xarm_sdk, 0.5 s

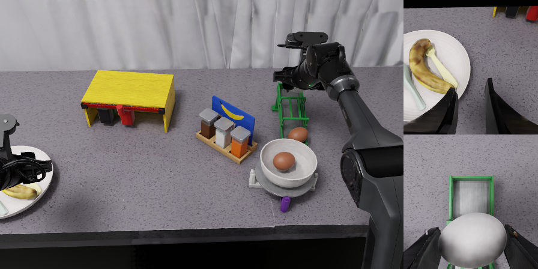R 531 -249 158, 64 -1 -77, -4 -100 -1, 55. L 231 338 185, 74 11 -66, 14 -99 0, 30. Camera -251 0 726, 72 0 -69, 0 -100 0
right.set_servo_cartesian([531.1, -248.6, 157.5, -179.2, -40.0, -2.5])
right.set_gripper_position(472)
left.set_servo_cartesian([231.4, 338.4, 185.1, -179.7, -48.5, 7.8])
left.set_gripper_position(257)

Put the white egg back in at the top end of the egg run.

right.set_servo_cartesian([575.3, -250.1, 141.0, -179.8, -41.9, -1.8])
right.set_gripper_position(434)
left.set_servo_cartesian([231.3, 338.6, 185.0, -179.7, -48.5, 7.8])
left.set_gripper_position(259)
